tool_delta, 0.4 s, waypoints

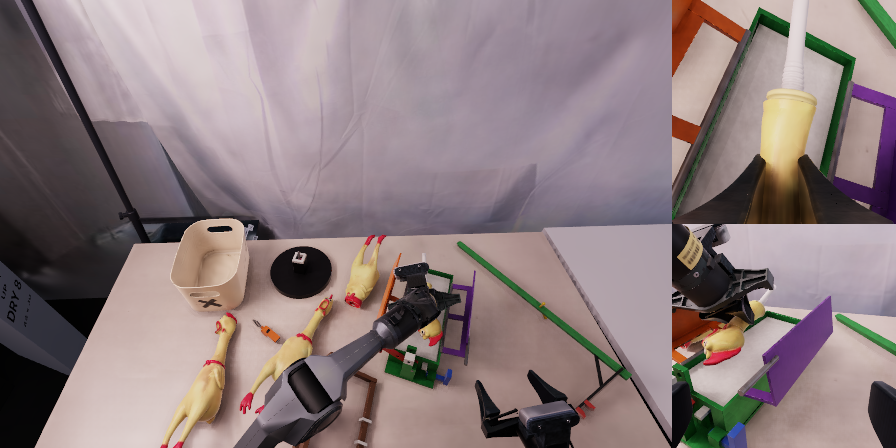R 313 696 252, -15 21 97, 99 -3 16, 100. L 209 764 478, 29 78 55, 95 -32 -4, 18. Camera 894, -1 71 70, 100 2 0

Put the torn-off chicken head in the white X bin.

R500500500 L645420441506534489482
